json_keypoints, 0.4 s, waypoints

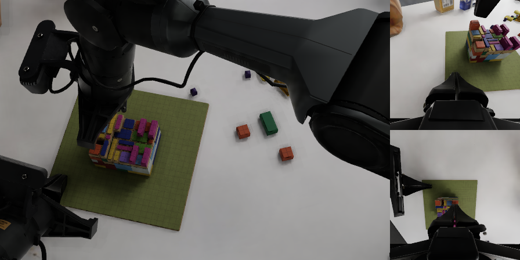R 328 44 84, 5 17 -98, 88 -47 -4, 0. L 271 132 13, 62 -40 -68, -54 -84 0, 0. Camera 8 -3 688, 39 -9 -92, -27 -96 -2
{"right": {"points": [322.2, 23.1, 201.9, 319.6, 48.6, 84.2, 337.2, 39.1, 83.5]}, "left": {"points": [196.7, 179.8, 94.7, 265.7, 124.0, 13.3, 276.4, 140.8, 13.3]}}

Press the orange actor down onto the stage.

{"right": {"points": [322.6, 21.2, 193.2, 320.2, 47.1, 75.7, 337.9, 37.8, 75.0]}, "left": {"points": [196.1, 180.4, 93.4, 262.9, 125.8, 9.4, 273.6, 142.7, 9.4]}}
